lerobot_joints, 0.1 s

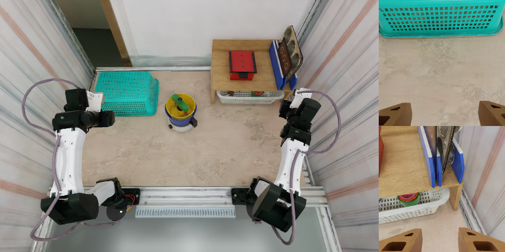R joints -27 58 47 -12 -11 -6, 330 -439 255, 88 -25 -40, -26 -96 2, 25. L joints 9 63 70 -63 6 8, 272 332 236, 56 0 -83, 0 -100 0, 49. Camera -168 -28 960, 48 1 -88, 0 -100 -1
{"right_j1.pos": -26.7, "right_j2.pos": 58.3, "right_j3.pos": 47.2, "right_j4.pos": -12.5, "right_j5.pos": -10.9, "right_j6.pos": -5.5, "right_grip.pos": 27, "left_j1.pos": 9.2, "left_j2.pos": 62.8, "left_j3.pos": 69.8, "left_j4.pos": -62.9, "left_j5.pos": 5.9, "left_j6.pos": 7.8, "left_grip.pos": 53}

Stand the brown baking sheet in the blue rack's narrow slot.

{"right_j1.pos": -26.0, "right_j2.pos": 57.4, "right_j3.pos": 46.7, "right_j4.pos": -12.6, "right_j5.pos": -13.4, "right_j6.pos": -5.4, "right_grip.pos": 27, "left_j1.pos": 9.2, "left_j2.pos": 62.8, "left_j3.pos": 69.8, "left_j4.pos": -62.9, "left_j5.pos": 5.9, "left_j6.pos": 7.8, "left_grip.pos": 53}
